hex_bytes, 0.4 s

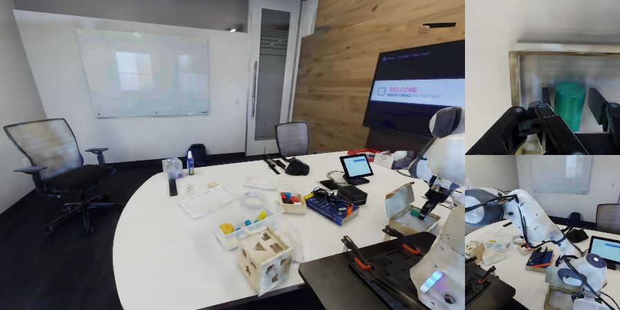R 1032 635 825, -4 100 7, -86 0 -51, 45. Camera 671, 1 35 94, 100 -2 0

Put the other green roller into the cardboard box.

81182D5E08008008007DD
